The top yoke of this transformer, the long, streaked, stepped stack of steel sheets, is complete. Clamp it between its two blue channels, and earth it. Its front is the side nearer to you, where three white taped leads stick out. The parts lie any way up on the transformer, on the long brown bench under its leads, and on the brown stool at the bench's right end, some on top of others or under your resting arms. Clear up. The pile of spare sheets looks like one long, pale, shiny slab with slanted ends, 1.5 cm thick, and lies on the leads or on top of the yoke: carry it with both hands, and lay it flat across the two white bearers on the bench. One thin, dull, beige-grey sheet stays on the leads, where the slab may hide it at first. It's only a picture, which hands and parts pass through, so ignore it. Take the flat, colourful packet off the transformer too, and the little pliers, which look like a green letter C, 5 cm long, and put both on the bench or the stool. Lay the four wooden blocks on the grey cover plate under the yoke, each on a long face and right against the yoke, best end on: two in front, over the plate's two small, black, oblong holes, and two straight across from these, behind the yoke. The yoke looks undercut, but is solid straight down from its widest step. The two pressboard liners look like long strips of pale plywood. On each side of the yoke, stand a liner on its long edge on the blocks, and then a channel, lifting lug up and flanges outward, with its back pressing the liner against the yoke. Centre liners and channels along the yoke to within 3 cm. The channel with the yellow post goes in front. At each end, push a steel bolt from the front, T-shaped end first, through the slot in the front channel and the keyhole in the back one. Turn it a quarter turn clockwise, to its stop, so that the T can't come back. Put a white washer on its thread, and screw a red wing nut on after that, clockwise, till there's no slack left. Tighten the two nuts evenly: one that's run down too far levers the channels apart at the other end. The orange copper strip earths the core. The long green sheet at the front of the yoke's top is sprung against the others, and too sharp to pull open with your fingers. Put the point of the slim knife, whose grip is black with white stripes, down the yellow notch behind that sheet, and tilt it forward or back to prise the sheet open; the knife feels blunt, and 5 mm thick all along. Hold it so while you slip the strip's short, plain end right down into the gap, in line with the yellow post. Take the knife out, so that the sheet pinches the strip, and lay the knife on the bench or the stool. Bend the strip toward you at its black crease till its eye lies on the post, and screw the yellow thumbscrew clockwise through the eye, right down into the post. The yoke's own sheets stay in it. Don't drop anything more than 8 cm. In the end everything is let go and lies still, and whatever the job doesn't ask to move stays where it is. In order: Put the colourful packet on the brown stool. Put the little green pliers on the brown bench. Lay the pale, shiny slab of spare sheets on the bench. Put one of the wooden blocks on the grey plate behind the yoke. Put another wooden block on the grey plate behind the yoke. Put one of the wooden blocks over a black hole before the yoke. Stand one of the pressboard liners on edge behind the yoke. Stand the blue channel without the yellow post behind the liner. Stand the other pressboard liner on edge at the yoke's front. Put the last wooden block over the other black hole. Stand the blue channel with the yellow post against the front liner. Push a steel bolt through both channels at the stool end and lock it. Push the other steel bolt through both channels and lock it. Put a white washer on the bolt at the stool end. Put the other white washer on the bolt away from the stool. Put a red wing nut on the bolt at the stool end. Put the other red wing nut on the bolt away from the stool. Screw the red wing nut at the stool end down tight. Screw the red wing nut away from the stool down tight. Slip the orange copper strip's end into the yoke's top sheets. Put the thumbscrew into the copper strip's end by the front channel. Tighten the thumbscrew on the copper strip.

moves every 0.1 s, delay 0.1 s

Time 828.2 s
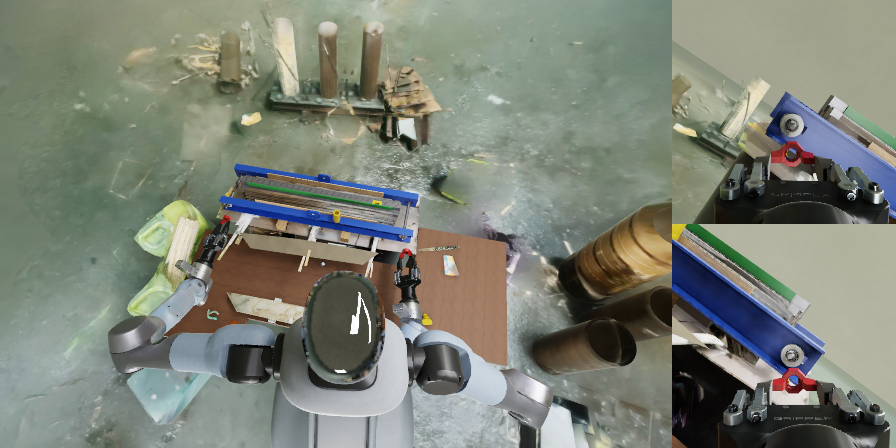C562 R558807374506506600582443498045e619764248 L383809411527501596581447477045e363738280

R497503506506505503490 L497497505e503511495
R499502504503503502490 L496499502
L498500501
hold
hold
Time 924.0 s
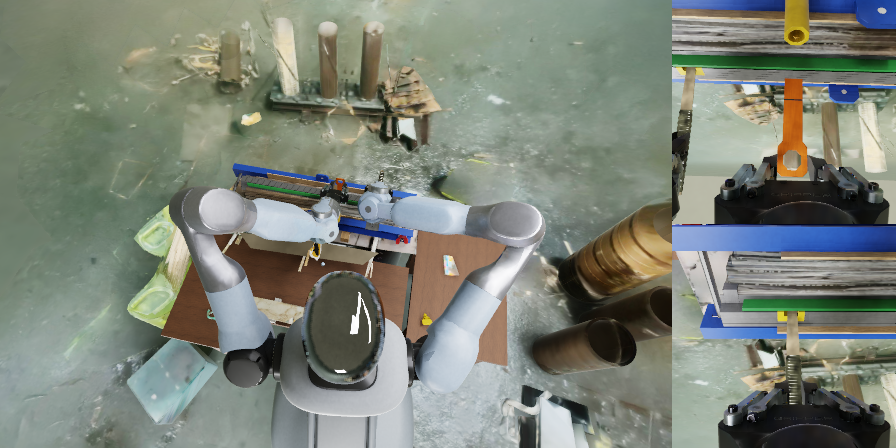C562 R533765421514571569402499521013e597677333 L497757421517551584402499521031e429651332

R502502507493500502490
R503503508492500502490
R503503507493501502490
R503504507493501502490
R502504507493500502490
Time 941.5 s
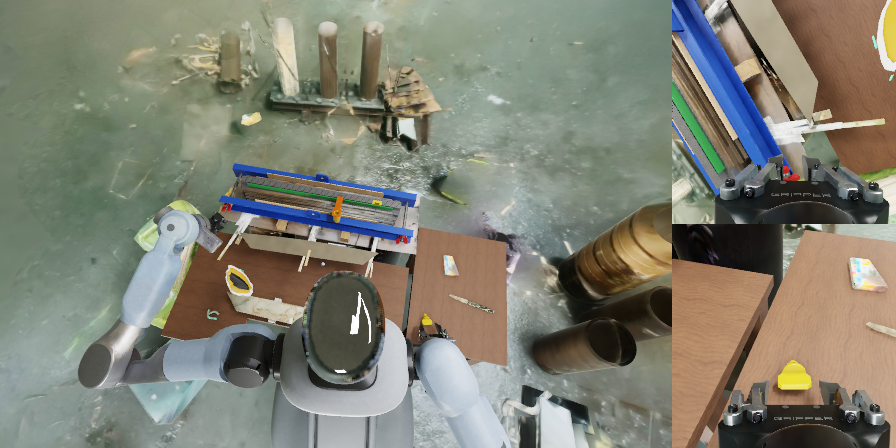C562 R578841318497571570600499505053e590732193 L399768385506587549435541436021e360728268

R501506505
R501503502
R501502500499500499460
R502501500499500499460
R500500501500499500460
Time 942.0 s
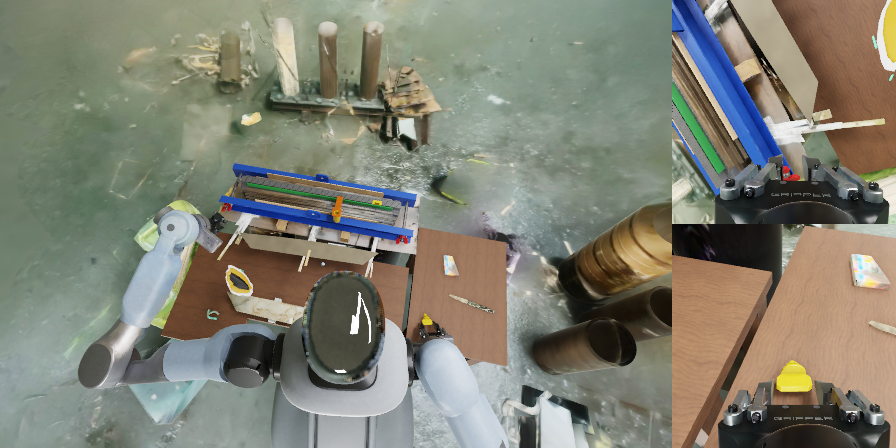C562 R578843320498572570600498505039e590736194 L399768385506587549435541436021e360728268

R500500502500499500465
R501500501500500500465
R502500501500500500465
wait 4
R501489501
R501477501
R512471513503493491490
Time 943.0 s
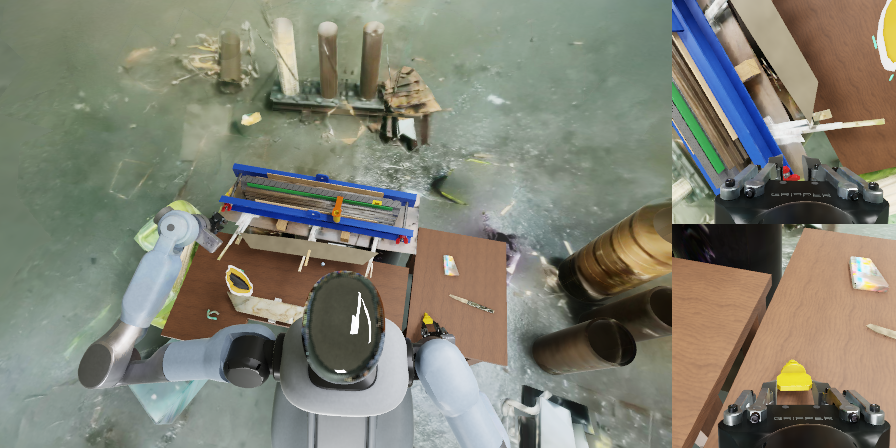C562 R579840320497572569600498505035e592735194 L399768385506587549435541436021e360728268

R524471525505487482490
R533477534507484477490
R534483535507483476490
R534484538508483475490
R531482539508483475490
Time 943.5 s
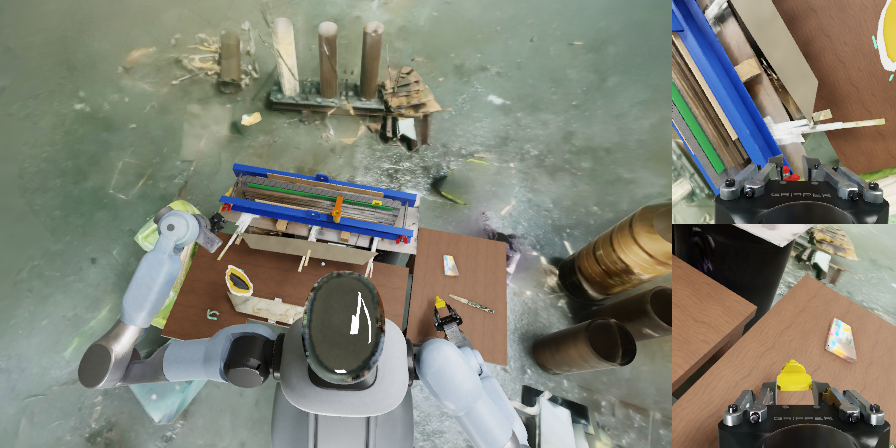C562 R591829335502563577589464527035e603731201 L399768385506587549435541436021e360728268

R523478542509482477490
R519475544510481477490
R513472546511481478490
R508470547511481478490
R501468548512480479490
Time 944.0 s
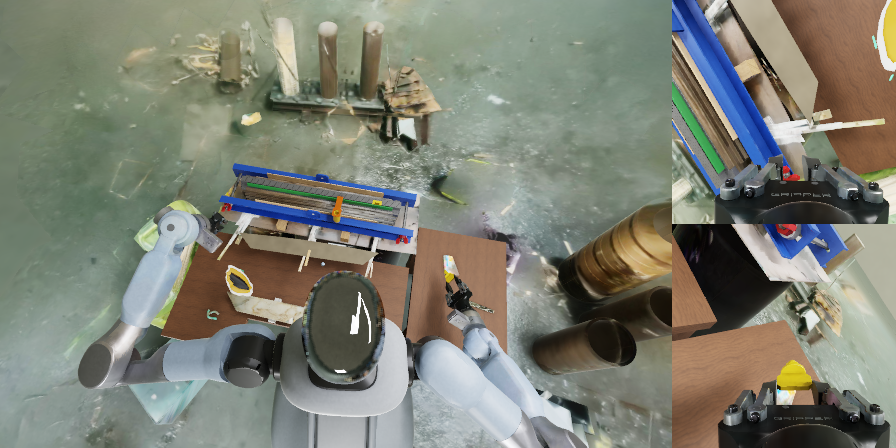C562 R599816357496547588554427541035e618731216 L399768385506587549435541436021e360728268

R496467547512480479490
R490467545512480480490e528489542
R485466544512479481490e528485545
R478468541512478481490
R475468539512479481490
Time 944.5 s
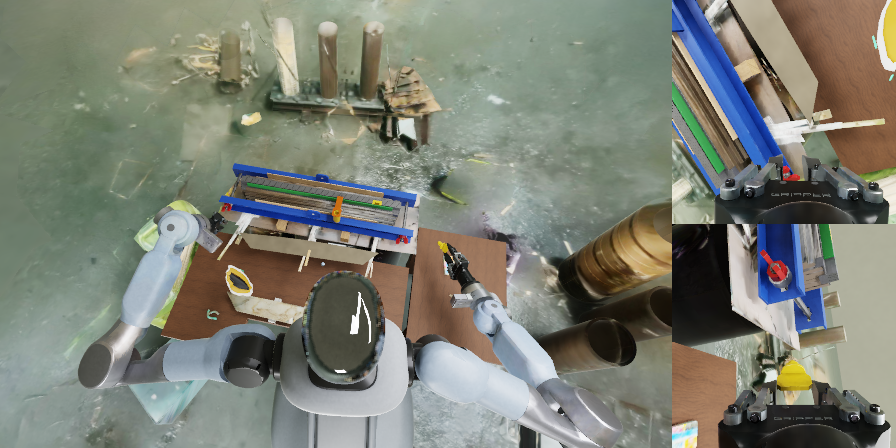C562 R592799380475530592509406533035e630726237 L399768385506587549435541436021e360728268

R469469536511478482490
R466470534511477482490
R463473529512477482490e513458566
R461476526511477482490
R456482521510476483490
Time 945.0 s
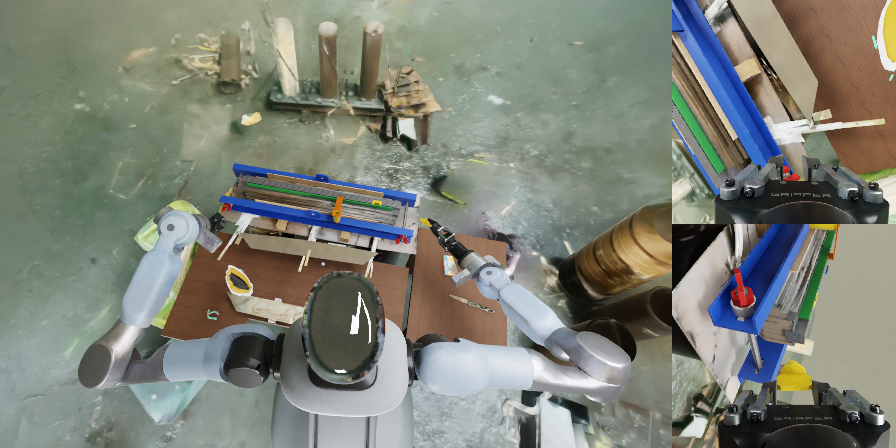C562 R573782396447522582470405506035e637712265 L399768385506587549435541436021e360728268

R456481519510476483490e495467556
R456483516510477482490e491469553
R456483514511476482490
R456486510510476483490
R456489509510476483490
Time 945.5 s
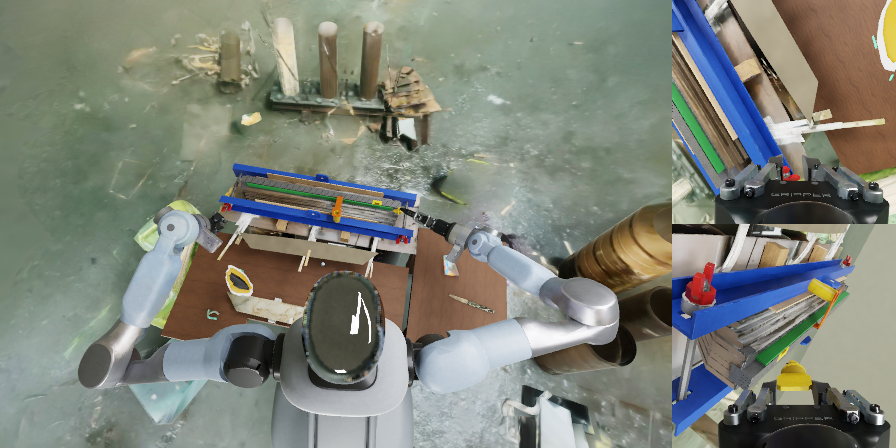C562 R549774403424529558448420470035e633697291 L399768385506587549435541436021e360728268

R456491506509476483490e483484538
R456492506509476482490e481485537
R458494504509477482490
R460497503509477482490
R463498502509477481490
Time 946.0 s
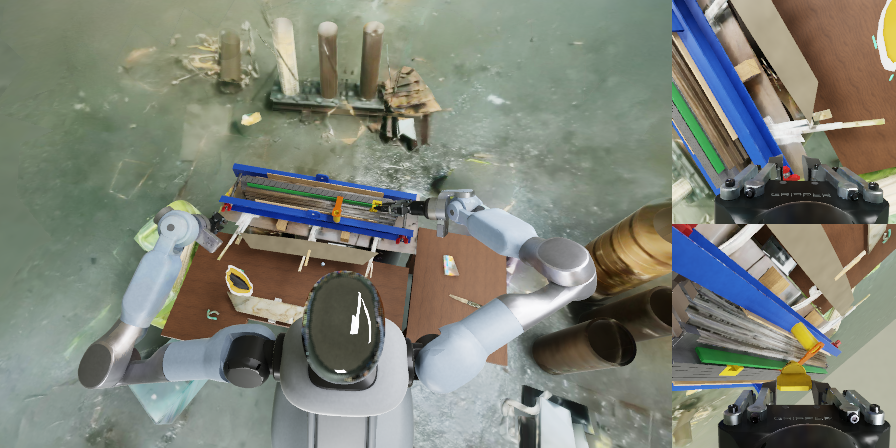C562 R526771403416547528447446435035e621687312 L399768385506587549435541436021e360728268

R464498503509477481490
R465498503509478481490e464481532
R467500503509478480490e462482530
R467499504510478480490
R467498505510479479490
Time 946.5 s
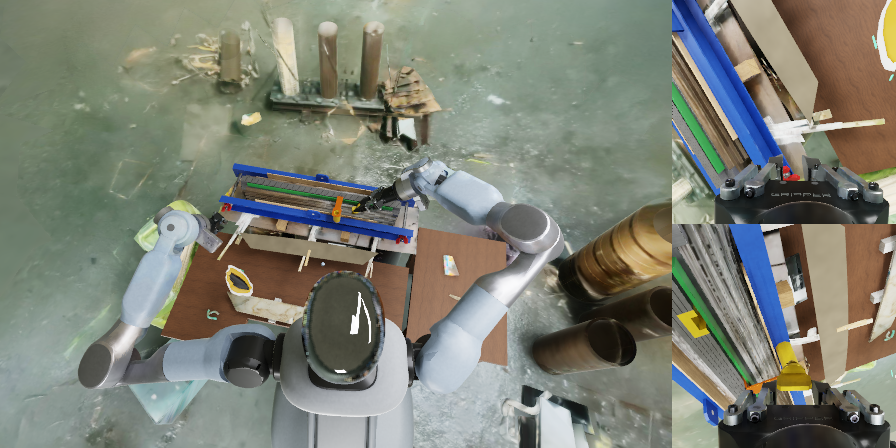C562 R508772403431572506466475409035e602676328 L399768385506587549435541436021e360728268

R471497507510481481490
R473497507509482482490
R481499506507487486490
R486498505505491490490e478496508
R493499504503494493490e490502506
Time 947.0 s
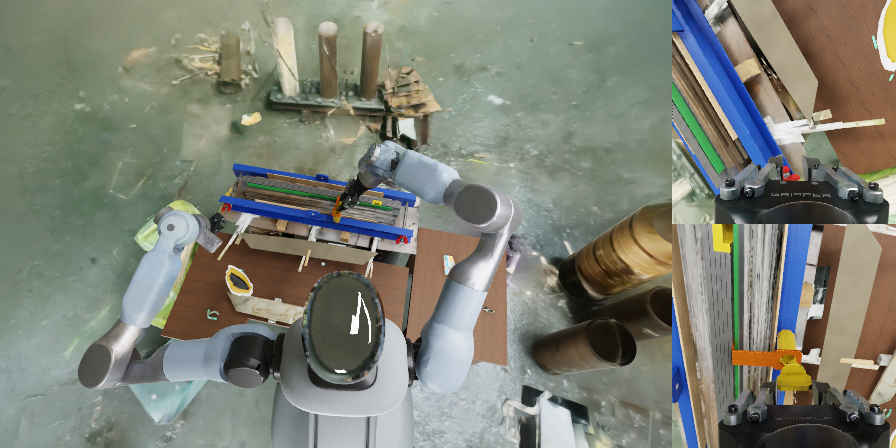C562 R495772404454589501491496400035e578666337 L399768385506587549435541436021e360728268

R491499502502495495490
R495501500501497497490
hold
R501500502
hold
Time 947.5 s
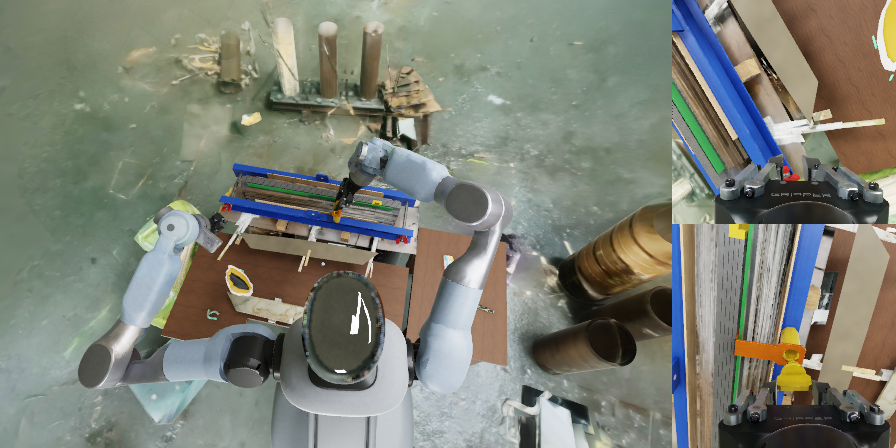C562 R493771404460591501497500400035e574666338 L399768385506587549435541436021e360728268

hold
hold
hold
R501505500
R501509500
R500512499500500499490
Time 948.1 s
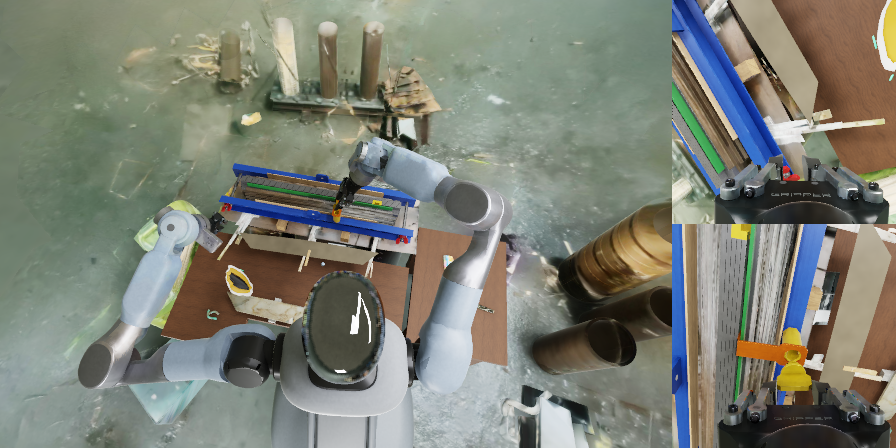C562 R493772405460592501497500400035e574666339 L399768385506587549435541436021e360728268

R500512499
R500508498e504509504
R501504498e506507502
hold
hold
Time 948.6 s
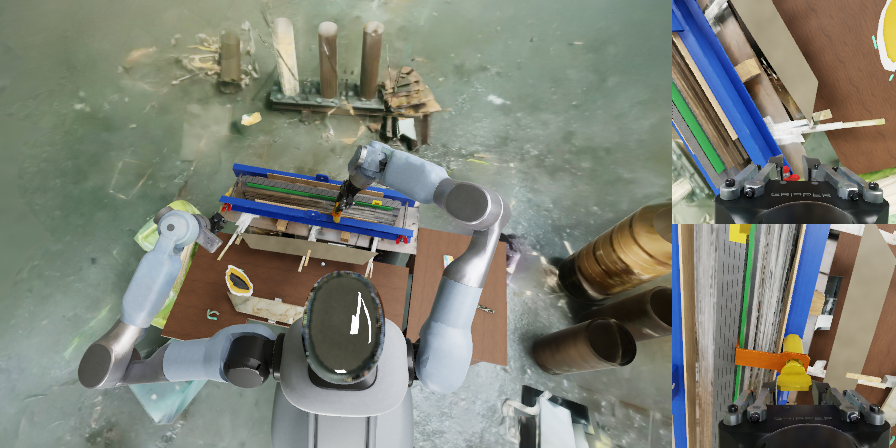C562 R493776405461592501497500400035e575669340 L399768385506587549435541436021e360728268

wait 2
R500502500
R500504500
R500505500
R500505500
R500506500
R500506500e505509503
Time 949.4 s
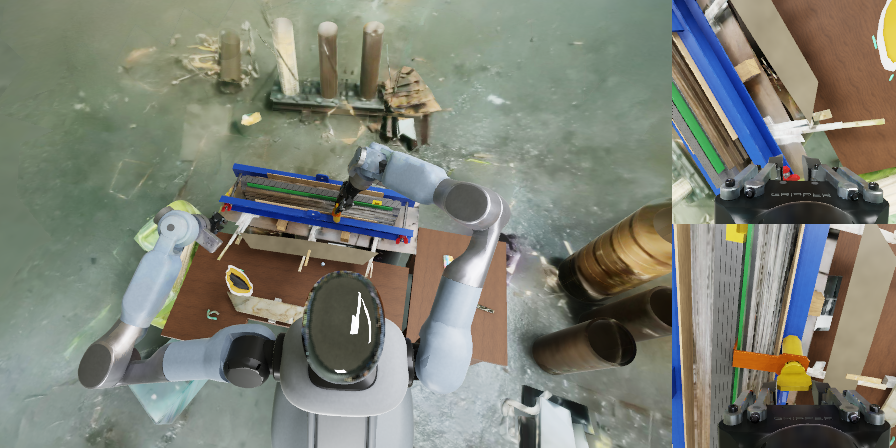C562 R493777405460592501497500400035e575670340 L399768385506587549435541436021e360728268

R500506500e506510503
R500506500
R500500500
hold
R500500500
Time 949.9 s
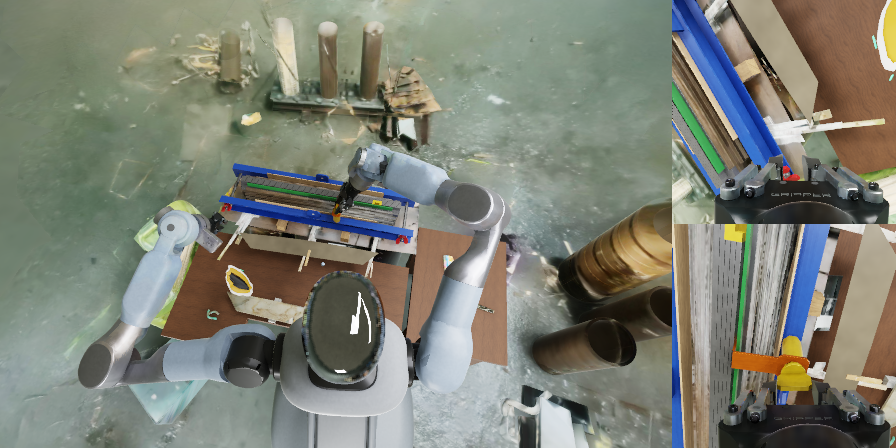C562 R493778405460592501497500400035e577672341 L399768385506587549435541436021e360728268

hold
R501500500500504499490
R501500500500508499490
R501500500500513499490
R501500500500518500490
R501500499500519500490
R501500499500519500490e502490493
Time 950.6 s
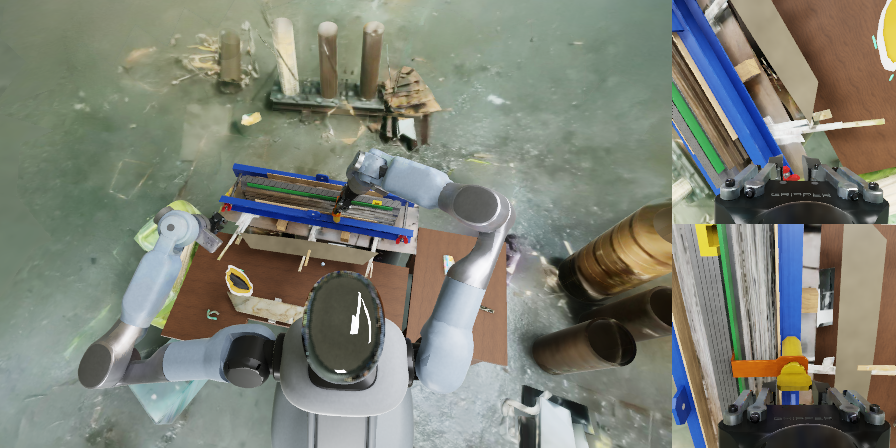C562 R493778405462592509474499403035e579671340 L399768385506587549435541436021e360728268

R501500499500519500490e496486493
R501502499501518499490
R501503499501518499490
R501503499500519500490e489487496
R501502499500519500490e484483495
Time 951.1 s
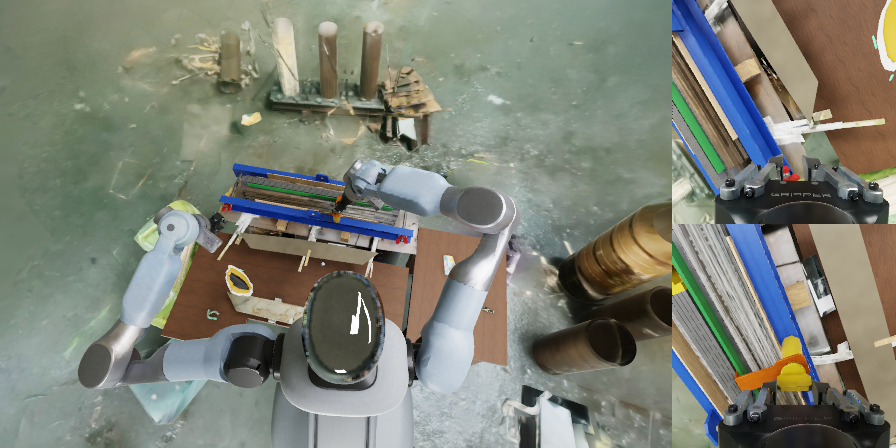C562 R493778405468592522442499418035e579667337 L399768385506587549435541436021e360728268

R502502499500518499490
R501501499500518499490
R501501499500519499490
R501501498500519499490
R501501498500519500490
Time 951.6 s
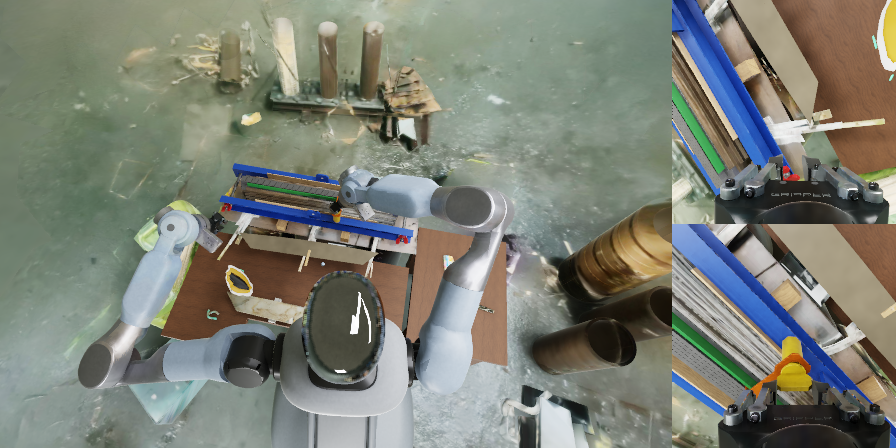C562 R493778406478592532417500444035e573662336 L399768385506587549435541436021e360728268

R501501499500519500490e497506506
R500502499500519499490e500512509
R500504499499519500490
R500504499499519500490
R500503499500519500490e496514510
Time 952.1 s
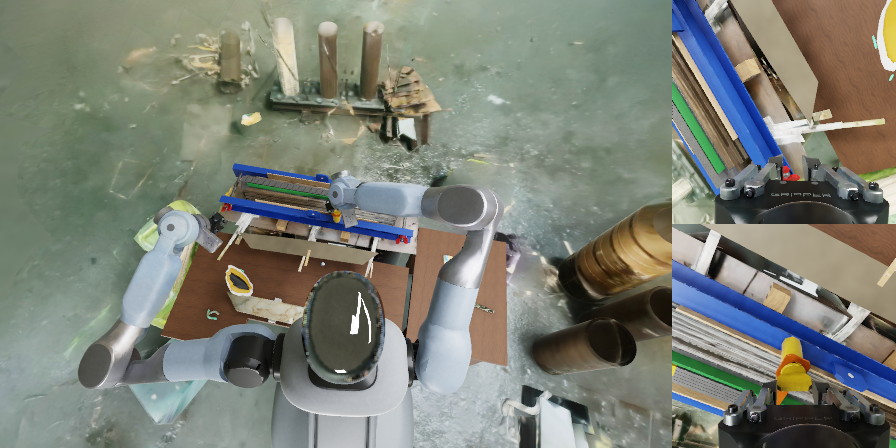C562 R494778406491592538403500476035e569663338 L399768385506587549435541436021e360728268

R500503499500519500490e500519513
R500503498499516501490
R500502498499511501490
R499502499499506500490e501510505
R499502499e504509505
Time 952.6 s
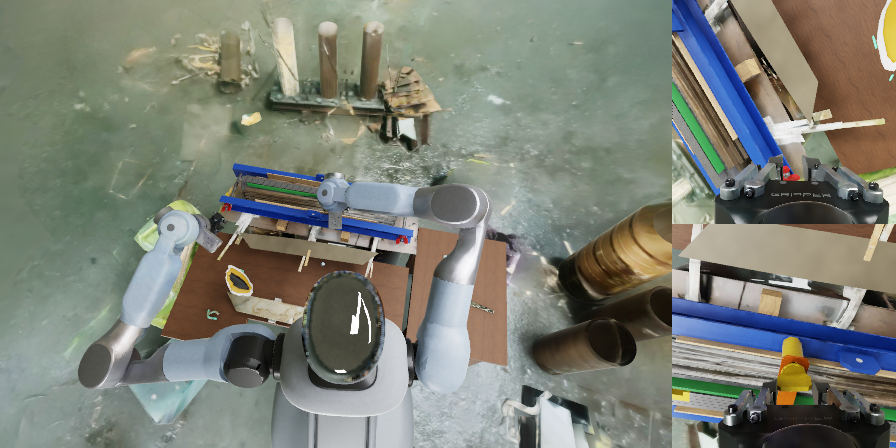C562 R494779406501592540400500502035e566668341 L399768385506587549435541436021e360728268

R499502499
R500502499
R500500500
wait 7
R500500500500500500529
R500500500500500500529
R500500500501500500526
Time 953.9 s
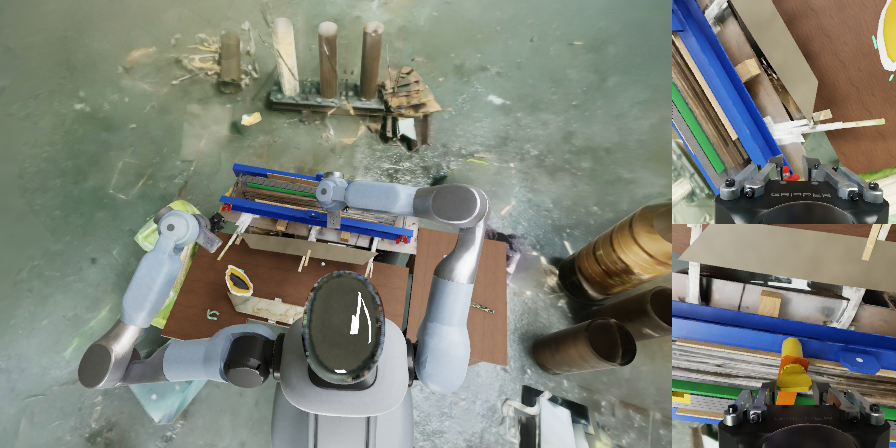C562 R494779406501592539400500503045e567670343 L399768385506587549435541436021e360728268

R500499501501500500509
hold
R501499501
hold
R501499501
R500499501500492499500
R500499501500485499500
R501498501501475500500e530511497
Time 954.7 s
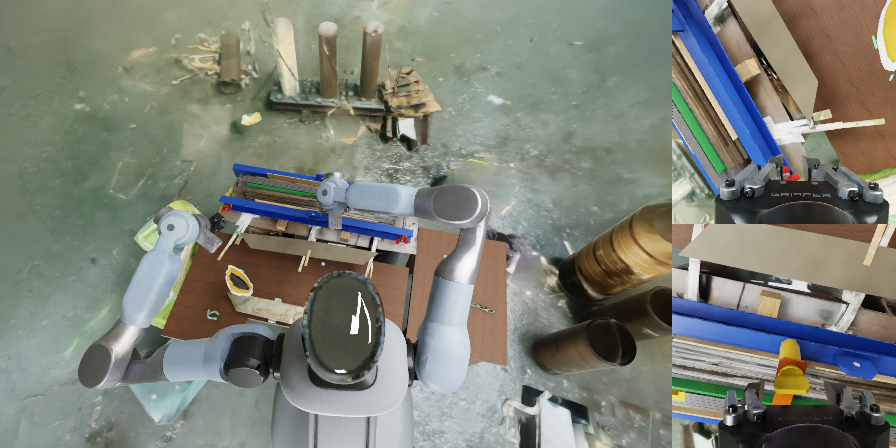C562 R493779405499592539400500495063e569670342 L399768385506587549435541436021e360728268

R501498501501467500500e538517496
R500502497499466500500
R499502496499466500500
R500500498499465500500
R501500500499466500500
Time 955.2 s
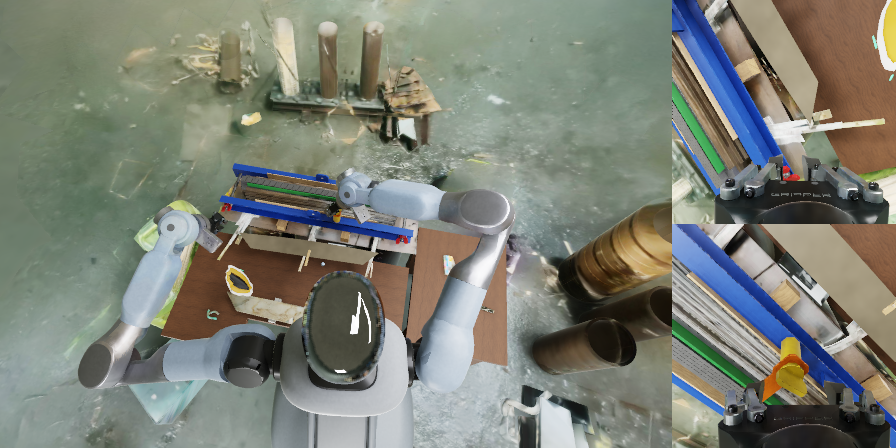C562 R493779405477592532421502439063e583676341 L399768385506587549435541436021e360728268

R500499502499467501500e497487495
R503498502500465499500e492487498
R504498504501463499500
R504499503500463499500
R504499504500471499500e480492505
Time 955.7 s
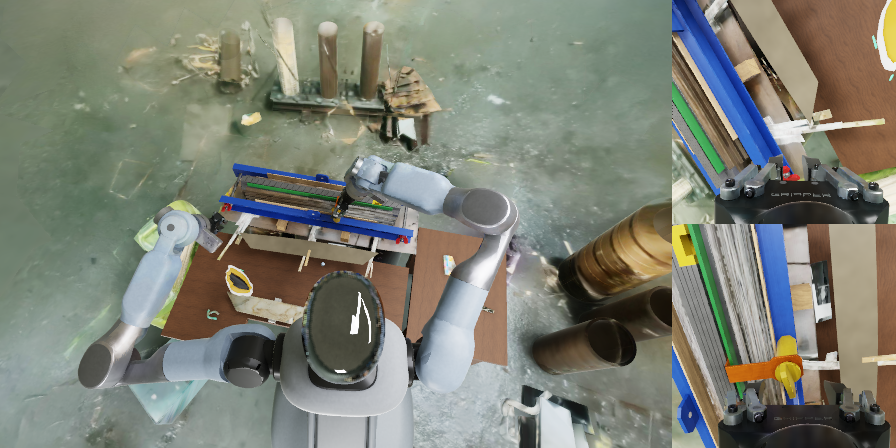C562 R492779404462592511473500404063e583675340 L399768385506587549435541436021e360728268

R504499506501480499500e483495505
R503498506501491499500
R502498505
hold
hold
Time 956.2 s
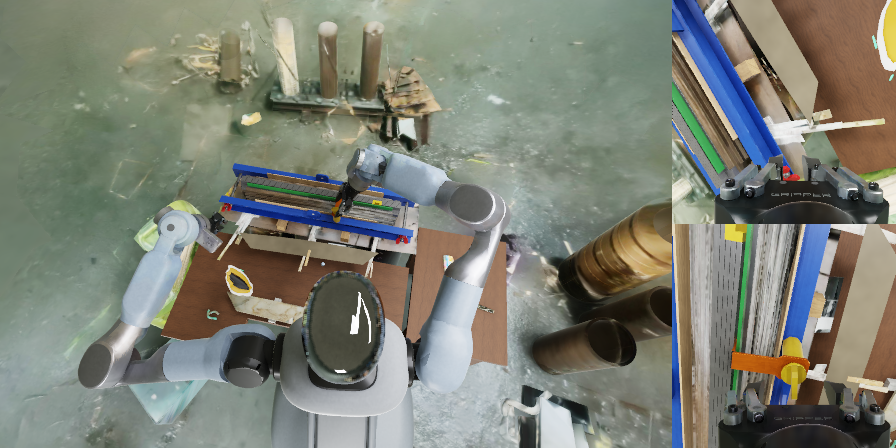C562 R493778405461592502497500400063e578674342 L399768385506587549435541436021e360728268

hold
R500502500
R500503500
R500502500
hold
R499500500500500500460
R499500500500500500460
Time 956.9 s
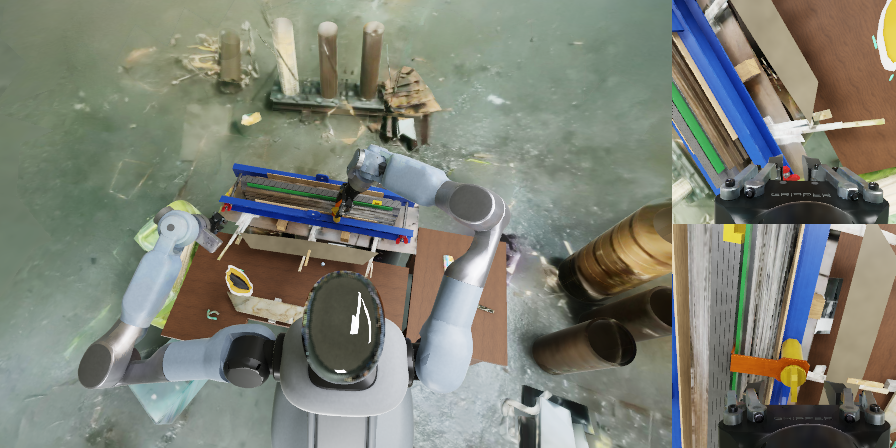C562 R493779405462592501497500400058e578674342 L399768385506587549435541436021e360728268

R500500500500500500460
R500500500500500500466
R500500500500500500477
R500500500500500500491
R500500500500500500495
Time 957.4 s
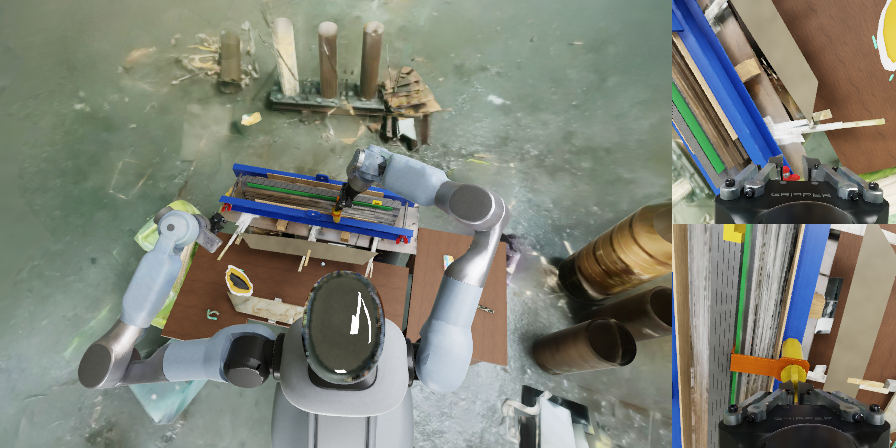C562 R493779405462592501497500400005e578674342 L399768385506587549435541436021e360728268

R500500500500500500495
R500500500500500500495
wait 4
R500500500500507500495
R500500500500513500495
R500500500501521500495
R500500500501528500495
R500500499501530500495e506493493
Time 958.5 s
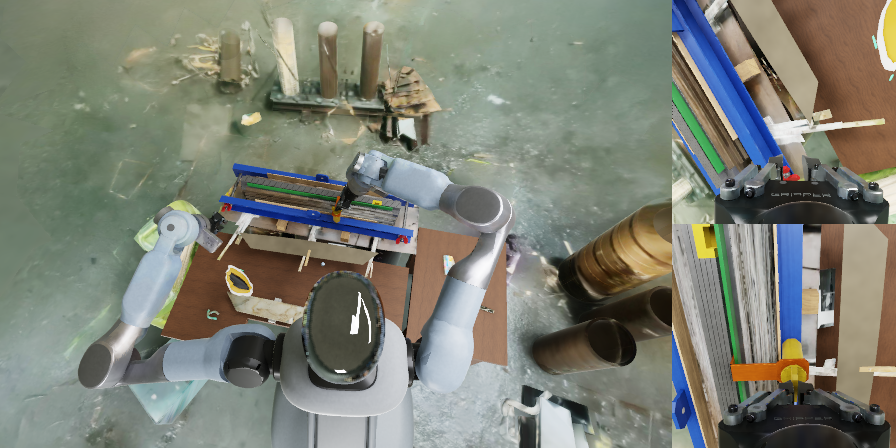C562 R493779405463592511471500404006e581674340 L399768385506587549435541436021e360728268

R500500499501529500495e497488494
R500500500501529499495
R500500499501529499495
R500500499501529499495
R500500500501529499495e477484500
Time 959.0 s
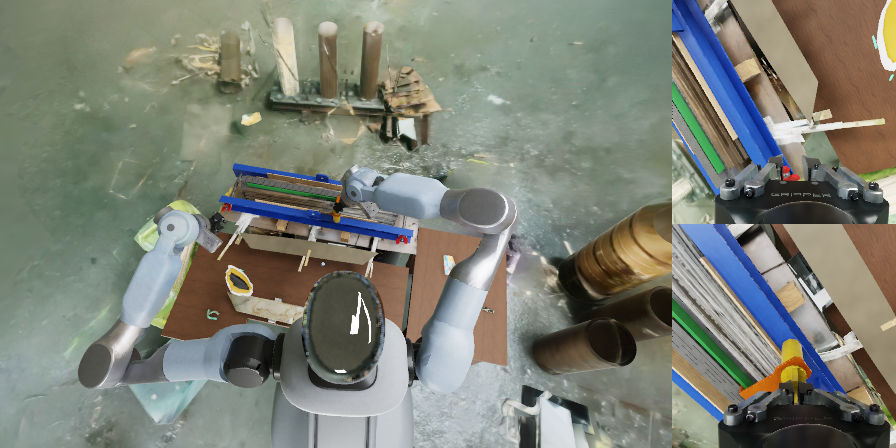C562 R493780406474592529424499435006e580671339 L399768385506587549435541436021e360728268

R500500500501529499495e477489503
R500500500501530499495
R500500500500530500495
R500499500500530500495e486513512
R500499500500524500495e494519513
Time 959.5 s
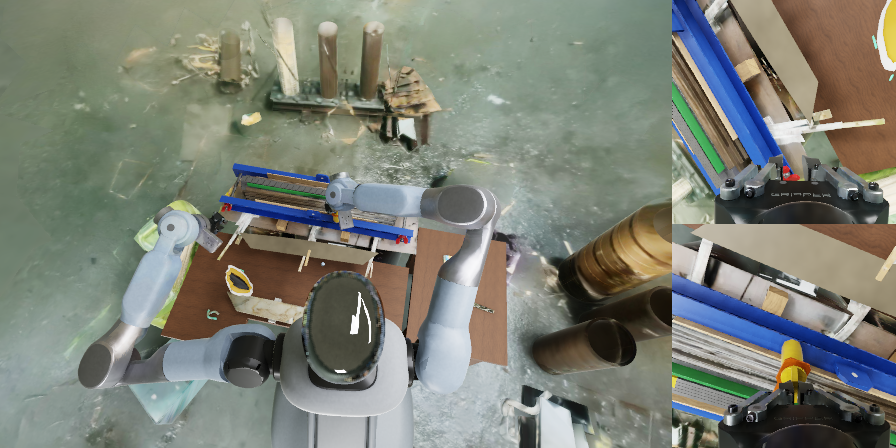C562 R494780405494592539401500486006e569667340 L399768385506587549435541436021e360728268

R499500500500517500495
R499500501500509500495
Re500505503
Re503504502
hold
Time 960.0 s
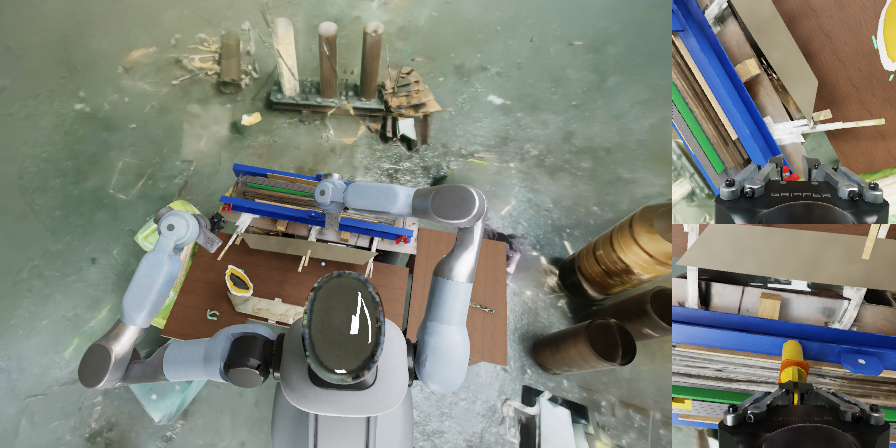C562 R494780405503592539400501506006e567672344 L399768385506587549435541436021e360728268

hold
R499499500500500500540
R499499500500500500540
R499499501500500500540
R500500501500500500532
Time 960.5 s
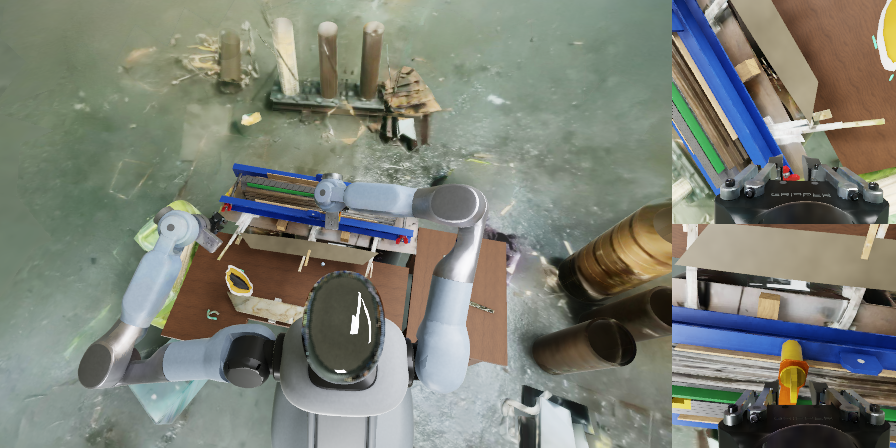C562 R494780405503592539400500507038e567672344 L399768385506587549435541436021e360728268

R500500500500500500519
R500500500500500500510
hold
hold
hold
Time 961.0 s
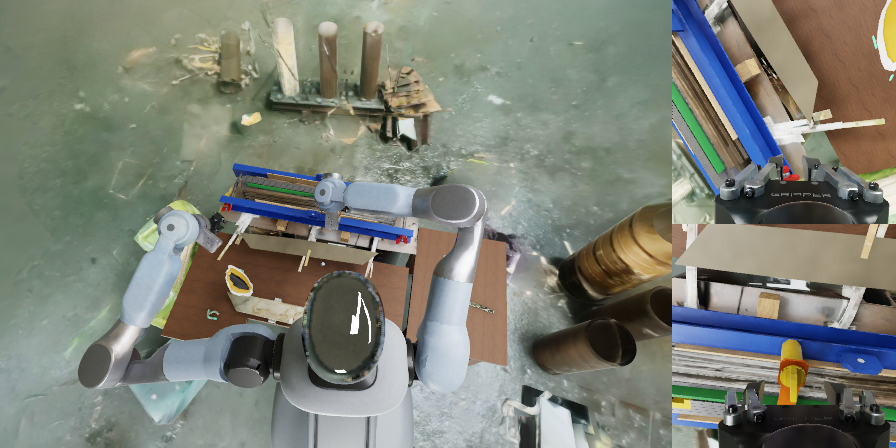C562 R494780406503592539400500507063e568673344 L399768385506587549435541436021e360728268

hold
R500499500500492500500
R499500500500485500500
R502500499500475500500e530511496
R501499499500467500500e537515495
R501501497499466501500
R499501496499465500500
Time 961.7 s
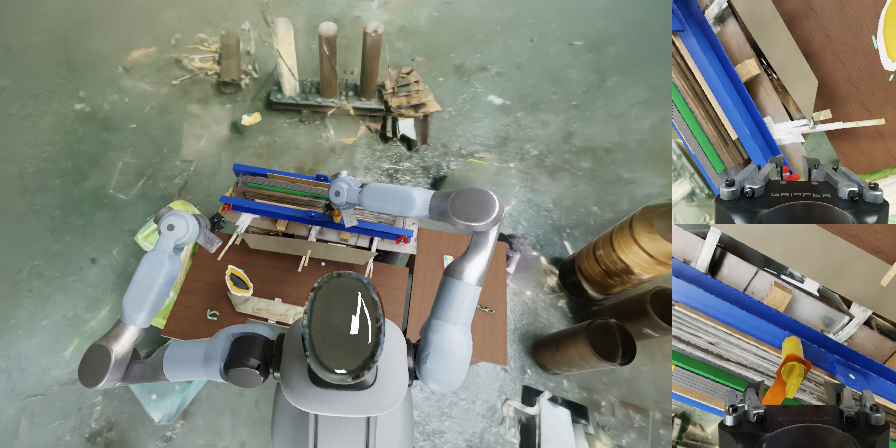C562 R493780406487592537406500465063e578676343 L399768385506587549435541436021e360728268

R500501497500465500500
R501501499500466500500
R502501499499467500500e497484494
R504499501500466499500e491483496
R504498503500464499500
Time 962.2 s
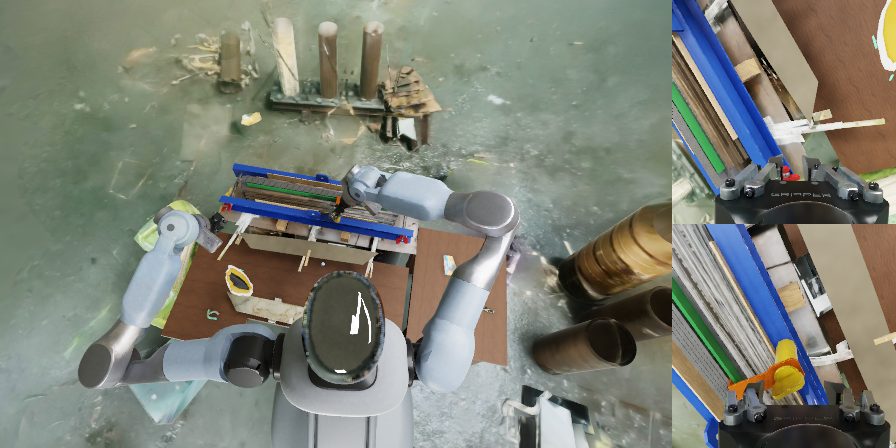C562 R492780404467592521445500416063e585678340 L399768385506587549435541436021e360728268

R505499503500463499500
R504499504500471499500
R505499505500481499500e483493504
R502499504501490500500e489494502
R503498504
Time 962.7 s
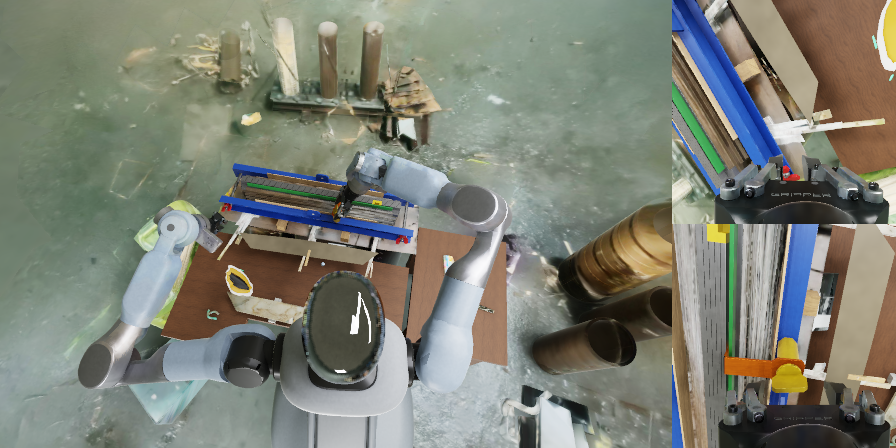C562 R492780404461592502493499400063e580675342 L399768385506587549435541436021e360728268

R502498502
R501498501
hold
hold
hold
hold
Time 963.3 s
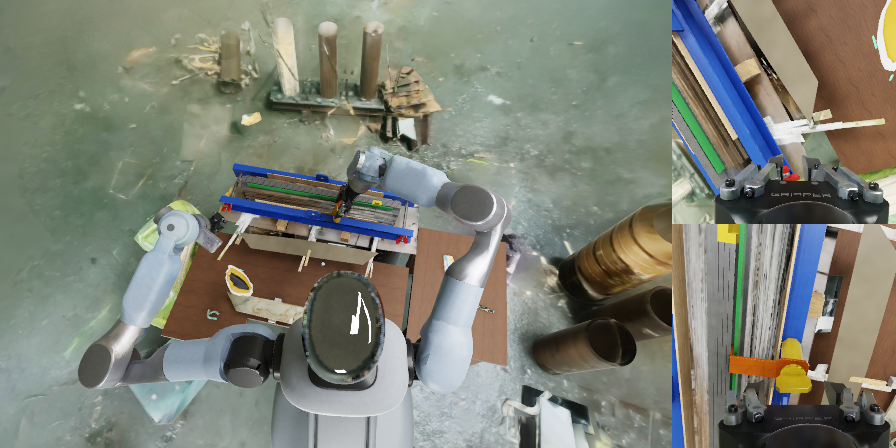C562 R493780405461592503494500400063e578674342 L399768385506587549435541436021e360728268

hold
R500500500500494500500
R501499500500488500500
R501499503500489499500
R501500503500492499500
R499501502500496500500e500507504
Re504507502
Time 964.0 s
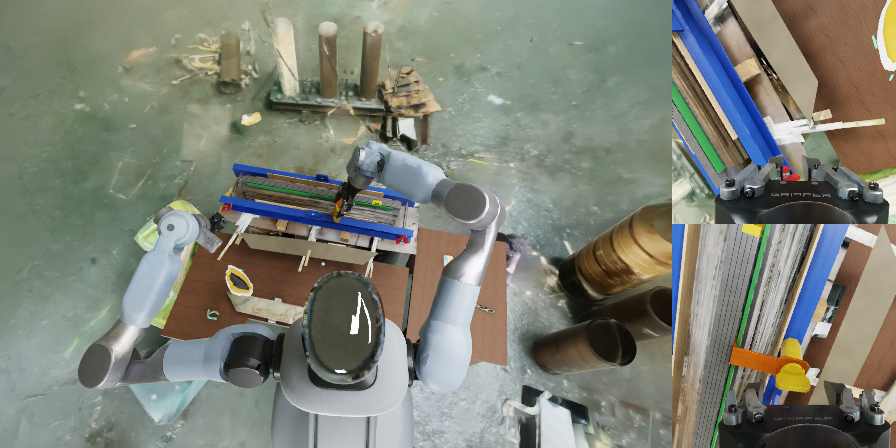C562 R493779404462592497510501401063e576674343 L399768385506587549435541436021e360728268

R499501500499501501460
R500500500500500500460
R500500500500500500460
R499500500500500500465
R499500500500500500465
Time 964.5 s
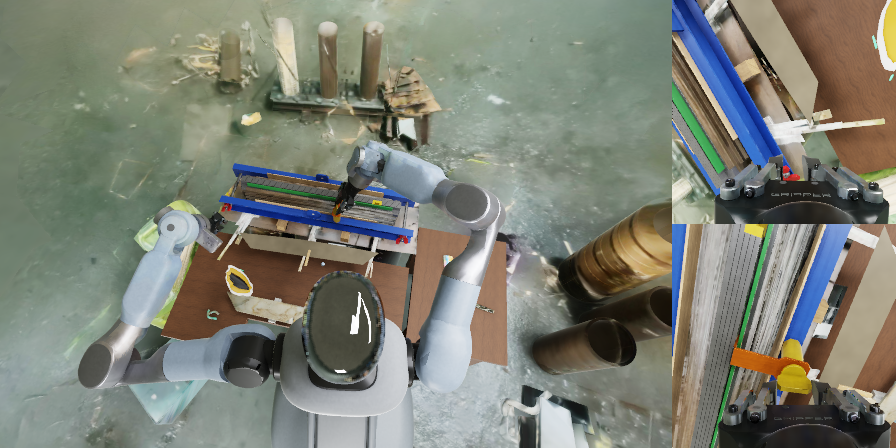C562 R493779405462592496510500401035e577676343 L399768385506587549435541436021e360728268

R499500500500500500465
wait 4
R500501500500507500490
R500501500500513500490
R500501500500520501490
R500501500500526500490
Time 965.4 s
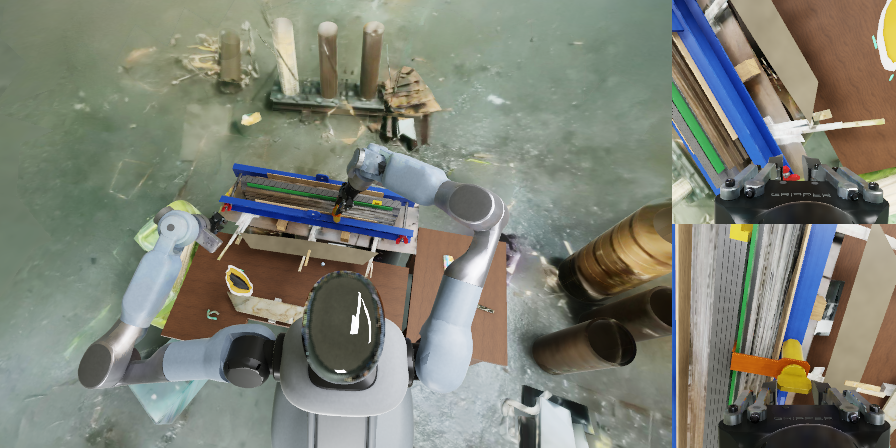C562 R493779405462592501496500400035e579676342 L399768385506587549435541436021e360728268

R500501500501529500490
R500501499501528500490
R499501499500528500490e503494495
R499501500500528500490e493485496
R500501500501528499490
